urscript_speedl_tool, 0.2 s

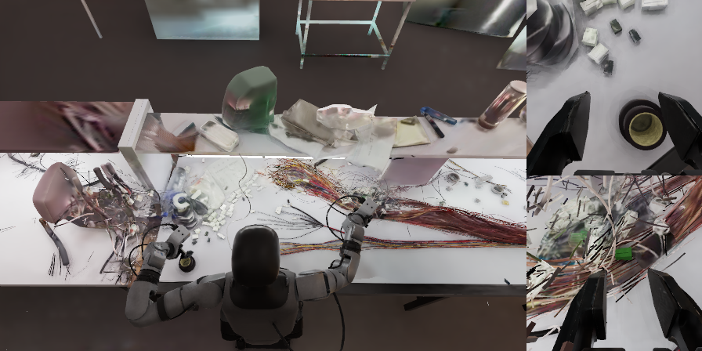R 438 1029 514, 59 57 57, 70 -1 -72, 36. L -283 1015 360, 32 86 40, 77 1 -64, 62. Camera 1085, 1 83 56, 100 -1 0

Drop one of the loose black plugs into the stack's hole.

speedl(in_tool([0.000, 0.000, 0.000, 0.00, 0.00, 0.00]), a=5) # right
rq_move(144) # right
speedl(in_tool([0.006, -0.014, 0.034, 0.04, 0.01, -0.08]), a=5) # left
rq_move(66) # left
